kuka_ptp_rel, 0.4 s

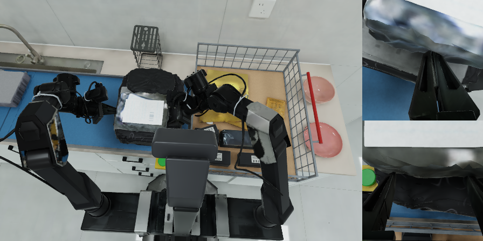R joints 46 118 -108 38 24 -39, 300 59 224, -1 73 -68, 100 0 -1, 68. L joints 12 94 -75 55 -50 80, 298 266 232, 24 -69 -68, -94 -33 1, 0. Camera -41 2 936, 41 3 -91, 6 -100 0

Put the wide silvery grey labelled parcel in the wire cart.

R: PTP_REL {A1 0.26, A2 0.44, A3 -4.72, A4 4.04, A5 -0.32, A6 0.17}
R: GRIP(67.0)
L: PTP_REL {A1 0.17, A2 -0.19, A3 -3.66, A4 3.64, A5 -0.12, A6 -0.10}
